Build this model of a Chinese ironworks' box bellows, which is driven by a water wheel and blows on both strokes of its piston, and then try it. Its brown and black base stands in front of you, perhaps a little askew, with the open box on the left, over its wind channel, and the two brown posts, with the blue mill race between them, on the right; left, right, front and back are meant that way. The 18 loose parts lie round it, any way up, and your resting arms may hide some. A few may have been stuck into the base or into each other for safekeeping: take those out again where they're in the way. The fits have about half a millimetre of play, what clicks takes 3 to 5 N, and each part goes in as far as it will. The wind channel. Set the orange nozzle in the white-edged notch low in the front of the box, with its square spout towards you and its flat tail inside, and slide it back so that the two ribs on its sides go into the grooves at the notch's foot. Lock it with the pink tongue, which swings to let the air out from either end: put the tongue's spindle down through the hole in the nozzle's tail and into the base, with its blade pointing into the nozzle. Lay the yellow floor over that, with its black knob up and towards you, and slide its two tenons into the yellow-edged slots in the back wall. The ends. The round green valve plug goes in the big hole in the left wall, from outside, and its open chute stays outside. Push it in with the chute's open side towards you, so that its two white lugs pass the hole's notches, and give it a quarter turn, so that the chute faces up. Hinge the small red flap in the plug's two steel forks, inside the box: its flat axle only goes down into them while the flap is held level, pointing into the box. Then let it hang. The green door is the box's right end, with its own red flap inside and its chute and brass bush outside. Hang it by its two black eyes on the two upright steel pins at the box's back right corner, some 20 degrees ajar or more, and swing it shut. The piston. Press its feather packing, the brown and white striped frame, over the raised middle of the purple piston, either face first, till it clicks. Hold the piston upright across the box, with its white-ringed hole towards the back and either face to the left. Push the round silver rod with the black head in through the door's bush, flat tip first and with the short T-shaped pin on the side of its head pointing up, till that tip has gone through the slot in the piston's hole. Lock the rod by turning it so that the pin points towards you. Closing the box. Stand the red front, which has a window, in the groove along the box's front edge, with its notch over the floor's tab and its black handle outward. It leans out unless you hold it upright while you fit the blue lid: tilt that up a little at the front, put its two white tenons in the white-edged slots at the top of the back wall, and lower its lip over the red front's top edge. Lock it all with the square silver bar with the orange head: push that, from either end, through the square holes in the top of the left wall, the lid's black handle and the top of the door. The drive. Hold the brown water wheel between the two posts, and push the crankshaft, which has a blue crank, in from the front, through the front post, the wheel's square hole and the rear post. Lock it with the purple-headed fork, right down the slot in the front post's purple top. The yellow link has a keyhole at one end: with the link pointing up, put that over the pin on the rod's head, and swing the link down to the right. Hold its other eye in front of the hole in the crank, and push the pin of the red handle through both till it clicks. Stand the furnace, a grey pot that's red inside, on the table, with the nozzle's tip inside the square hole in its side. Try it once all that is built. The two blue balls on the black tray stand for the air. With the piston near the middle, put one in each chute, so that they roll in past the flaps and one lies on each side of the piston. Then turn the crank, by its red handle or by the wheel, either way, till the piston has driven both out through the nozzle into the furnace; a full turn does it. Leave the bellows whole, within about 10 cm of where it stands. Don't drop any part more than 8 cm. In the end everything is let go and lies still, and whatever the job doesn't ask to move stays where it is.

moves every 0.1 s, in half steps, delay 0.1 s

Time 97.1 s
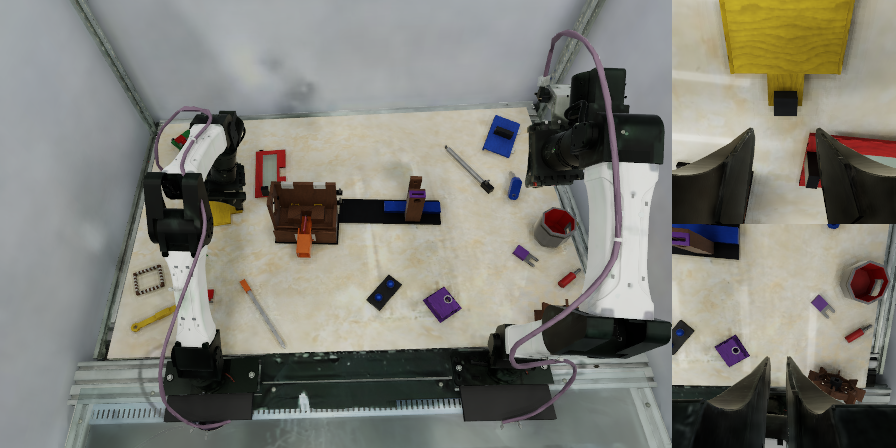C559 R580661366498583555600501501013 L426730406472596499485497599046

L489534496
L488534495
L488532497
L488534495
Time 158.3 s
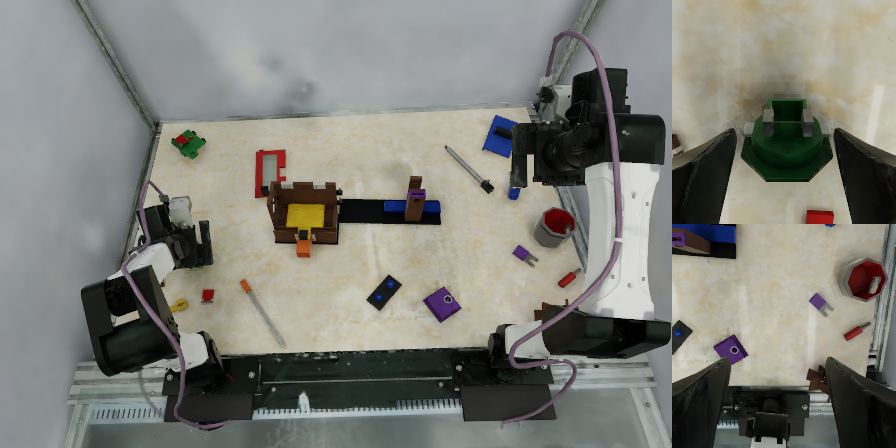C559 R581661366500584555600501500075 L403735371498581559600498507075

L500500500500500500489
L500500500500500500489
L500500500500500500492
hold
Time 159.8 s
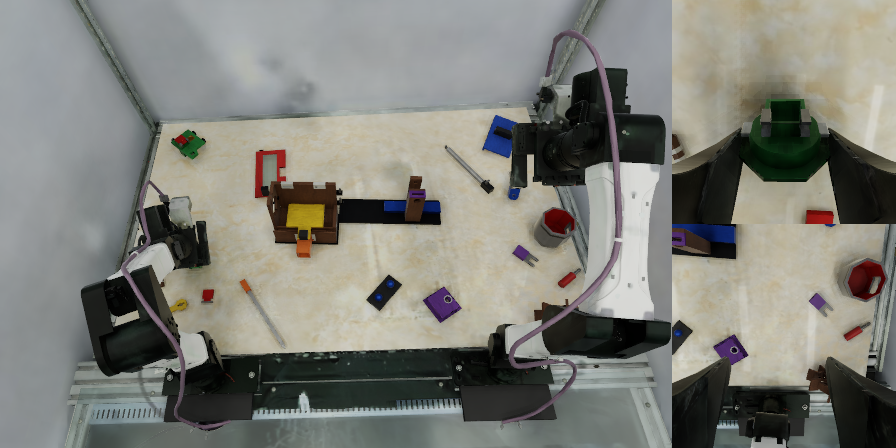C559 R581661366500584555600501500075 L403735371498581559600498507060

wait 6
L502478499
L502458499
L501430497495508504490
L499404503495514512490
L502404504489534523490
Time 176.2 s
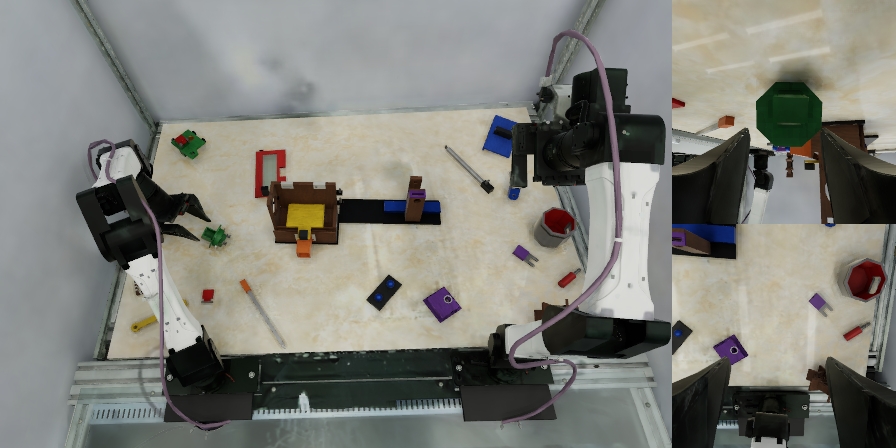C559 R581661366500584555600501500075 L406730383537592488531500595054

L514526502
L514522502
L512520503
L515518504
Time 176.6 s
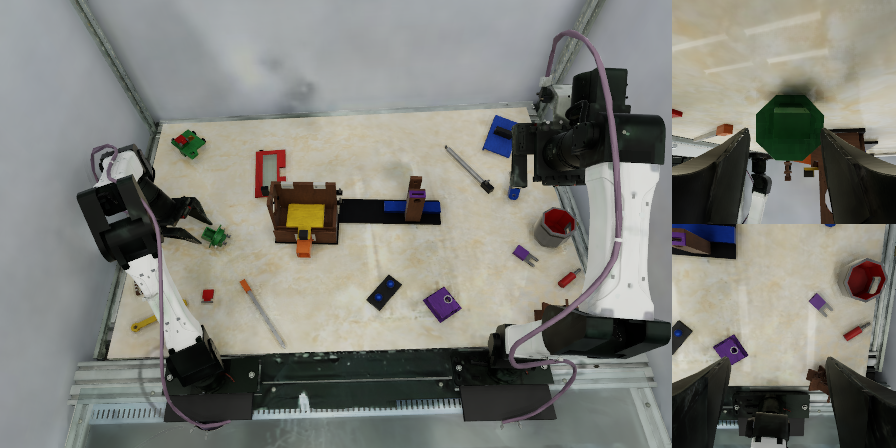C559 R581661366500584555600501500075 L407733383537592488530500596054

L514518502
L516516501
L517516503
L519514502499504498488
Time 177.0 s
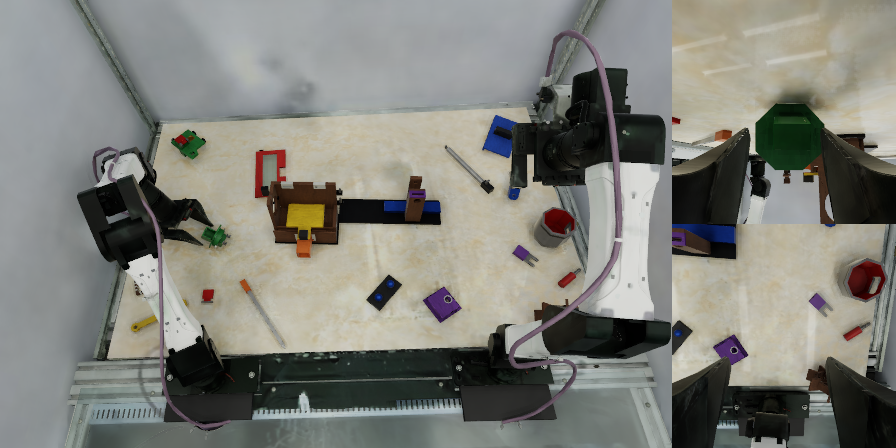C559 R581661366500584555600501500075 L407735383537592489529500596054

L519514502499504498488
L518512500499504498491
L515512499
L514512497
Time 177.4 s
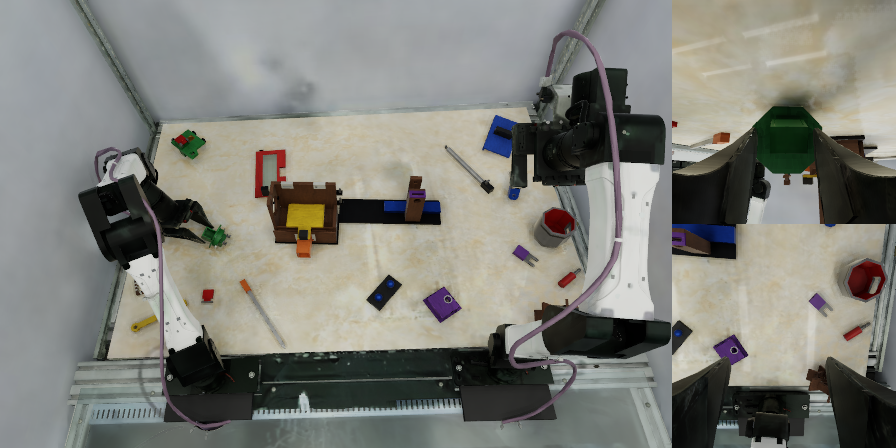C559 R581661366500584555600501500075 L407735383537592489529500596042

L515510499
L515510499
L513508498
L508506498
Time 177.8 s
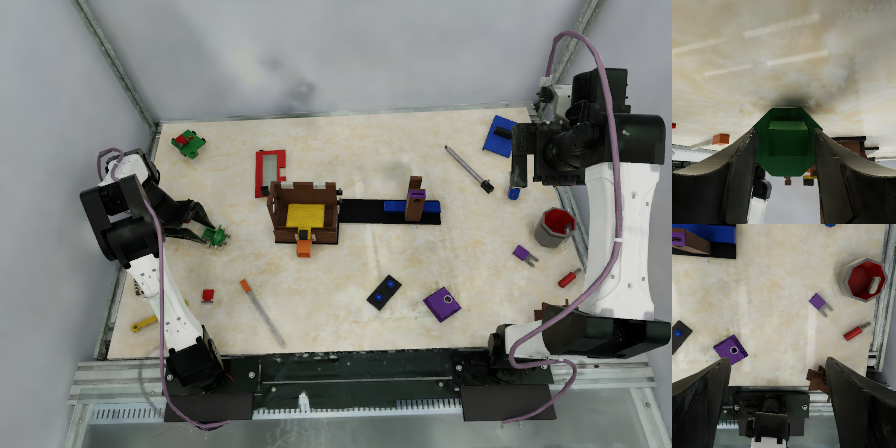C559 R581661366500584555600501500075 L409736383537592489531500595042

L502506499
L499504498
L500502500
hold
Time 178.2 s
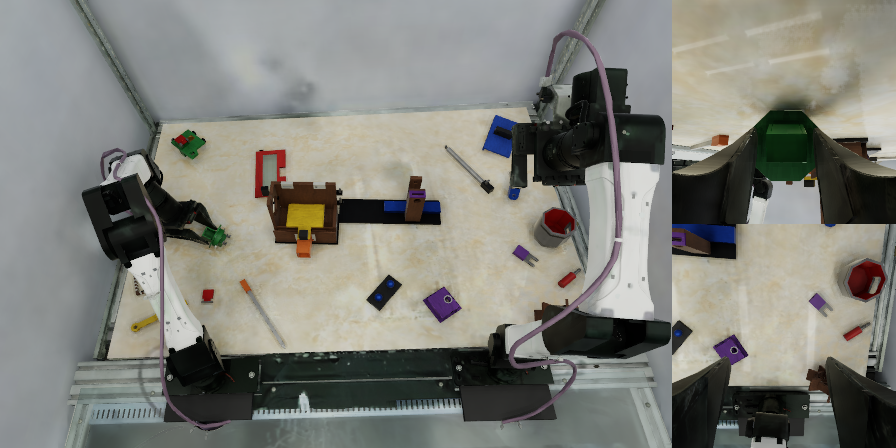C559 R581661366500584555600501500075 L409737383537592488531500595042

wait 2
L500498500500500500494
L500496500500500500494
L500496500
hold
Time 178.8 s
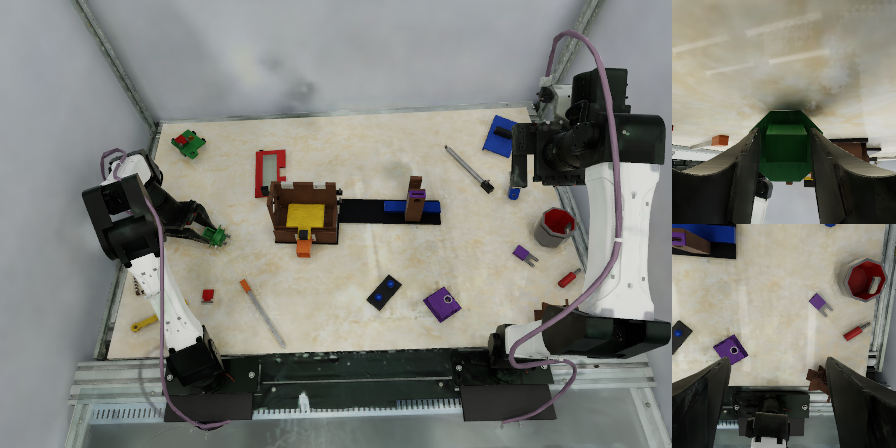C559 R581661366500584555600501500075 L409737383537592488531500595037

L500496500500500500494
L500496500500500500494
L500496500
L500496500
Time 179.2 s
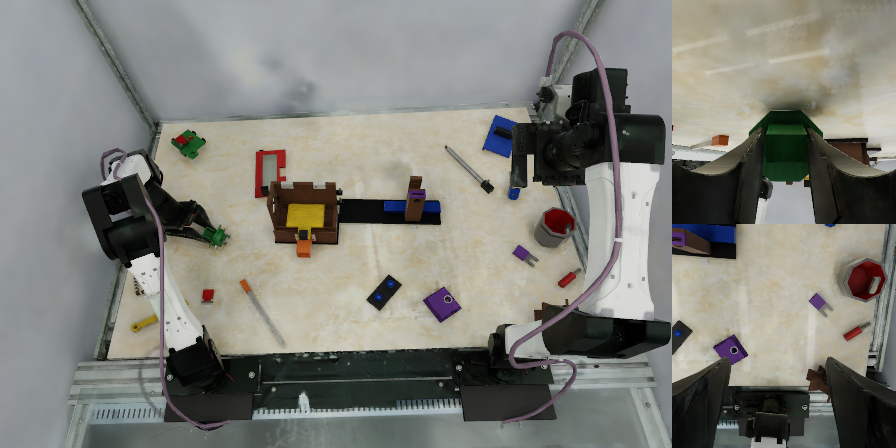C559 R581661366500584555600501500075 L409737383537592488531500595031

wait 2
L500496500500500500492
L500496500500500500492
L500496500500500500495
hold
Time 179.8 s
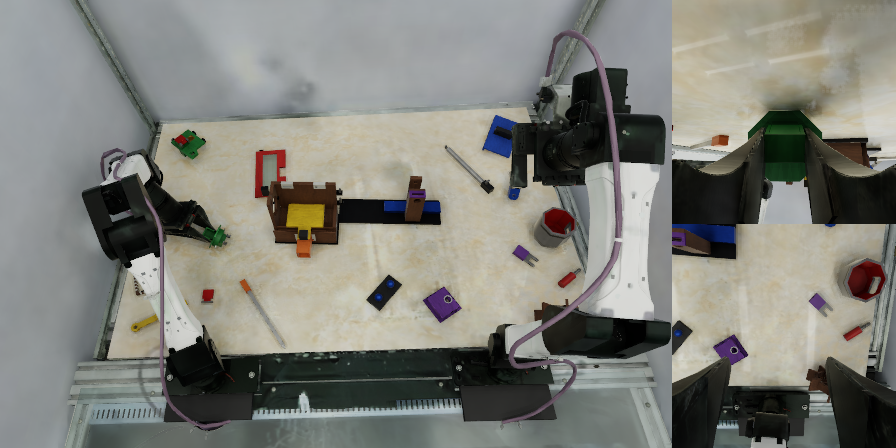C559 R581661366500584555600501500075 L409737383537592488531500595028

hold
hold
L500496500500500500473
hold
hold
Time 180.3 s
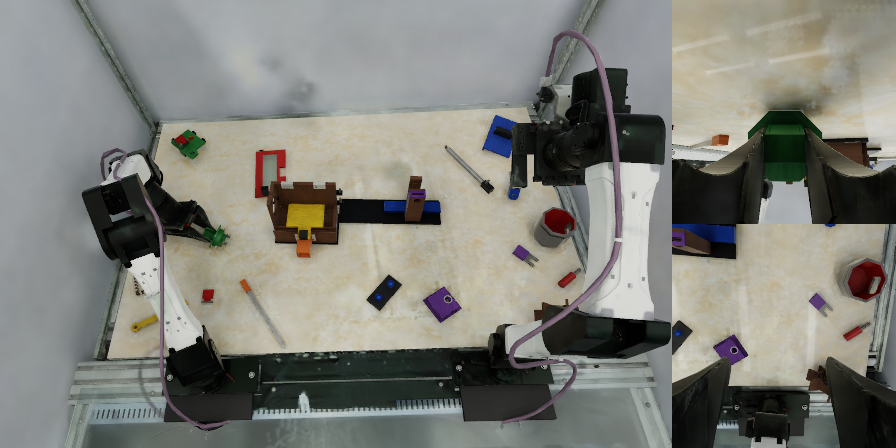C559 R581661366500584555600501500075 L409737383537592488531500595027

hold
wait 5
L501478502
L500458500
L499438503
